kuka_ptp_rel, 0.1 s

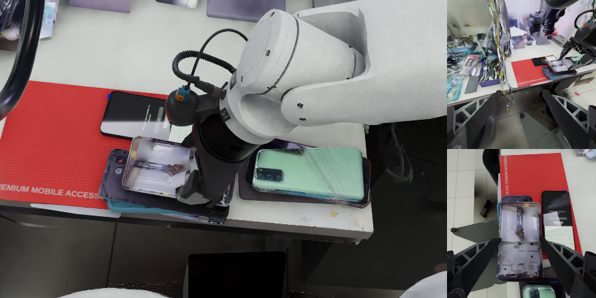R joints -10 -75 -18 -94 83 49 -6, 362 126 52, 10 36 -93, 97 -22 2, 76. L joints 123 -79 -153 -120 2 29 -83, 255 407 154, 74 -31 -59, -38 -92 1, 82. Camera -6 185 711, 51 -14 -85, -9 -99 12

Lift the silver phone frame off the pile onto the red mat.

R: PTP_REL {A1 -0.08, A2 0.03, A3 0.01, A4 -0.04, A5 -0.14, A6 -0.06, A7 -0.03}
R: GRIP(36.1)
